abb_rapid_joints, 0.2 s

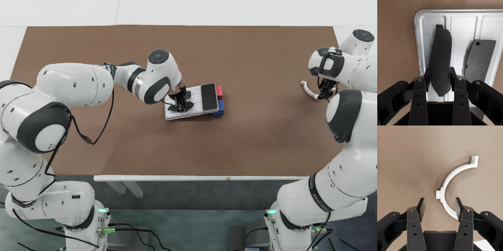R joints 0 6 -21 -130 2 136 -95, 496 -586 53, 0 0 -100, 96 -27 0, 54. L joints 0 13 -44 -128 2 146 -135, 430 12 49, 1 -21 -98, 100 8 0, 36. Camera -154 -19 1092, 43 1 -90, 0 -100 -1
T_ROB_R: MoveAbsJ [0.2,6.2,-20.8,-130.0,2.4,136.3,-94.7], vmax, fine, tool0;
T_ROB_R: g_MoveTo 54.0;
T_ROB_L: MoveAbsJ [-0.2,12.9,-44.0,-127.5,1.6,146.3,-135.5], vmax, fine, tool0;
T_ROB_L: g_MoveTo 35.6;

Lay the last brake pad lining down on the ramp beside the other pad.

T_ROB_R: MoveAbsJ [0.2,6.6,-20.7,-130.2,2.8,137.1,-94.7], vmax, fine, tool0;
T_ROB_R: g_MoveTo 54.4;
T_ROB_L: g_MoveTo 48.7;
